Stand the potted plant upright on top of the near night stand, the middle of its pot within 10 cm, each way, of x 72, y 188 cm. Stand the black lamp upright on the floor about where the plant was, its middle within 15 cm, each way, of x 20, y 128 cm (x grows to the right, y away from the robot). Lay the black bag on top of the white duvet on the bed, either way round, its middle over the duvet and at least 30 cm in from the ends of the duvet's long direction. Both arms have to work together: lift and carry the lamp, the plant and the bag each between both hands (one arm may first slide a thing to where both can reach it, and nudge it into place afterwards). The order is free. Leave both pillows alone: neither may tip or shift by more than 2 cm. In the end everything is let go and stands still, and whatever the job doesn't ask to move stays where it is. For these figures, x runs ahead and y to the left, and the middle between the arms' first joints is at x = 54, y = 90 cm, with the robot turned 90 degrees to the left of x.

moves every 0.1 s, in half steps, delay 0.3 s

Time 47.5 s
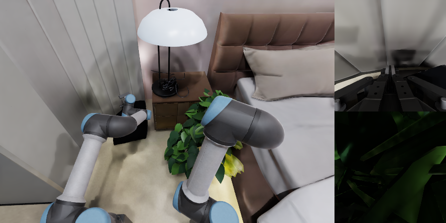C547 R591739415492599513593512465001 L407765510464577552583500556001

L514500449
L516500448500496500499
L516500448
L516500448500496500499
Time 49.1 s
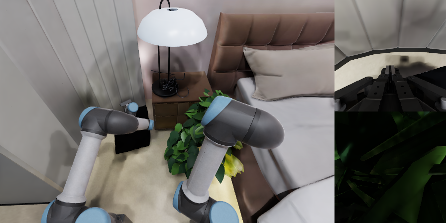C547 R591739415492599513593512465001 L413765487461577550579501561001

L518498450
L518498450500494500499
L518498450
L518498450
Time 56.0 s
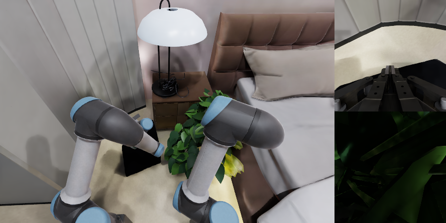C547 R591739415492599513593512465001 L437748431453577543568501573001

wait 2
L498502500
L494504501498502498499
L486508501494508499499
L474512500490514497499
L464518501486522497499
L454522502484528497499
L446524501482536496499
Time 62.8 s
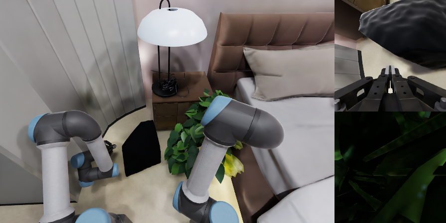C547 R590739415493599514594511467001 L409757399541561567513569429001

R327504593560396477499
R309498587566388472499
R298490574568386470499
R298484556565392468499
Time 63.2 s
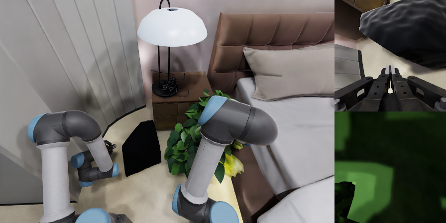C547 R576740426491595530600508502001 L409756399541561568513569429001

R311480539562402469499
R337480522554418473499
R374482511540438478499
R418488503527460486499
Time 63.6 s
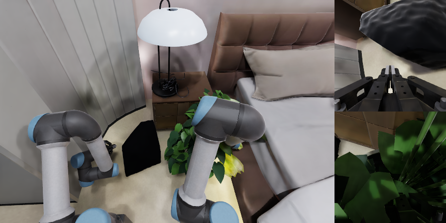C547 R553738435484585550588489546001 L409756399541561568513569429001

R450494498515476493499
R474498498508488495499
R486502497504494498499
R492502497
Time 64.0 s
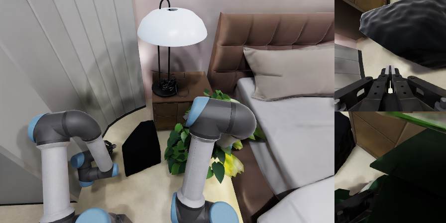C547 R539736437478578559573474563001 L409756399541561568513569429001

R496504496
R498504498
hold
hold
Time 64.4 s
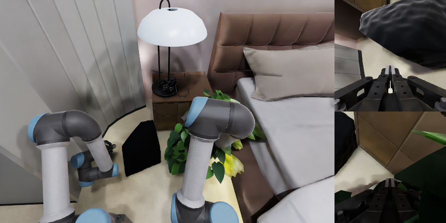C547 R537736437477577559571472564001 L409756399541561568513569429001

R494504505502496500499
R477510516509486493499
R451520532521470486499
R420534547536452475499
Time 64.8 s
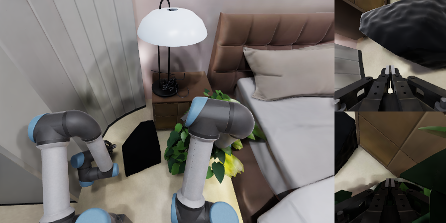C547 R537736437477577559571472564001 L408756400541561568513569429001

R386548556549436466499
R358562555562424456499
R337572544572416452499
R324580525578414449499
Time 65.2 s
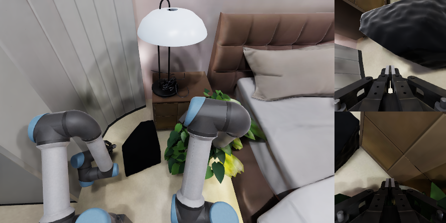C547 R530740440473573563559461570001 L408756400541561568513569429001

R324582503578418449499
R334578484574426451499
R357568472565438458499
R393552471549454468499
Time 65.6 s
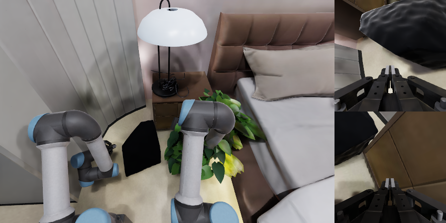C547 R514747445464561571528435571001 L408756400541561568513569429001

R430534478534470479499
R461520487519482488499
R480508496512492495499
R490502501506496497499
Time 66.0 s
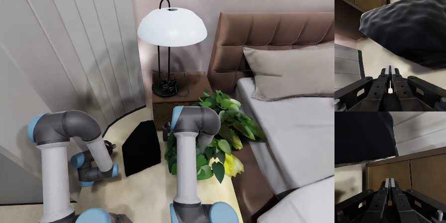C547 R495757442453548575495415552001 L408756400541561568513569429001

R496500502
R498498504
hold
hold
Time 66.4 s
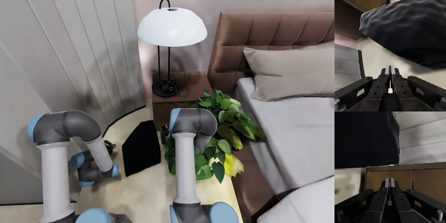C547 R492758441452546575491413548001 L408756400541561568513569429001

hold
hold
hold
hold
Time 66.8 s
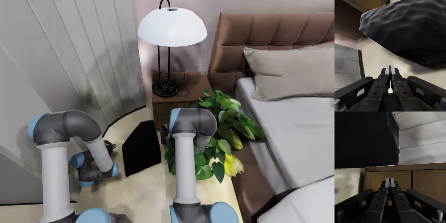C547 R492758442452545575491412547001 L408756400541561568513569429001

R498512498 L502512498
R496522498498498500499 L503524494
R496532498 L505534490502498502499
R494540499500496500499 L505542490
R494544499 L505546490
R494548499 L505548492500496500499
R494548499500496500499 L505550492
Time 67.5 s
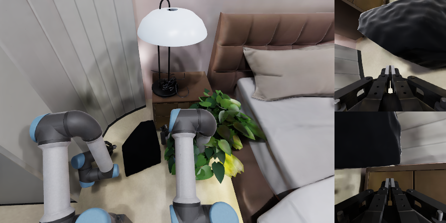C547 R492760442451545575491412547001 L409758399541561568513570429001

R496538498 L503538494
R496538498 L504540496
R498540498 L504540496
R498544498 L504544498
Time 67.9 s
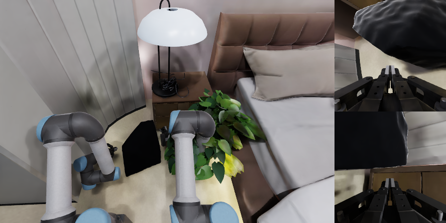C547 R491766442450546574490412547001 L410765398540561569514570430001

R498546498 L502548498
R498536498 L502538498
R498538498 L502538500
R496538498 L502540500
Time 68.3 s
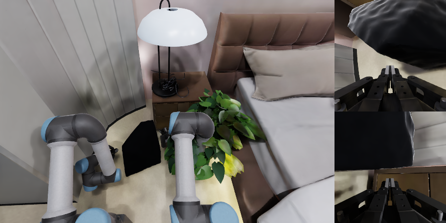C547 R491770441450546573490413547001 L410769397540561569514570430001

R496542498 L502542500
R496542498 L504542500
R496538498 L502538500
R494536499 L506536499
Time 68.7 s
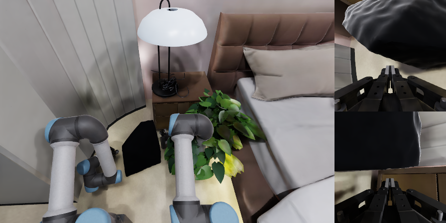C547 R490775441450546573490413547001 L410774397540561569514570430001

R492532497 L508532501
R490530497 L510530501
R490526497 L510528501
R490524497 L510526501
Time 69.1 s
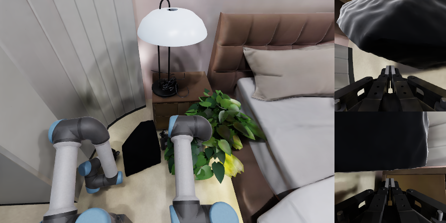C547 R490779441450546573490412547001 L411778397540561569514570430001

R490522497 L508524501
R492520497 L508520501
R492518497 L508518501
R494516497 L506516501
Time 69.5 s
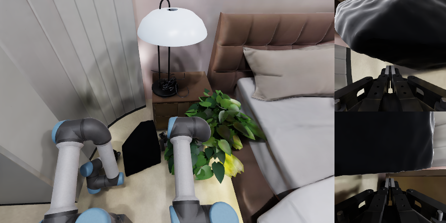C547 R488782441450546573490412547001 L412781398540561569514570430001

R492512497 L508512501
R492508497 L508508501
R490504497 L508506501
R490504497 L510504501
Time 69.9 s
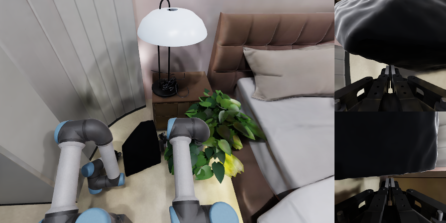C547 R487784441450546573490412547001 L413783398540561569514570430001

R490502497 L510504501
R492502497 L508502501
R492502497 L508502501
R492502497 L508502501
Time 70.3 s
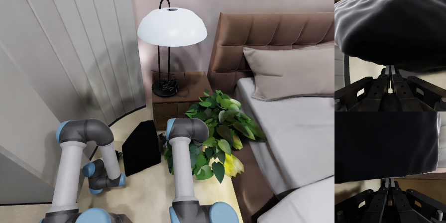C547 R486785441450546573490412547001 L414784398540561569514570430001

R490502495 L510502501
R490502495 L510502501
R487502493 L512502501
R485504491 L512502501
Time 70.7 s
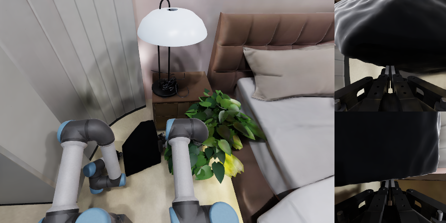C547 R486785441450546574490412547001 L415784399539561569514570430001

R483504491 L514502501
R481504490 L514502501
R479504488 L514502501
R479504488 L514502501
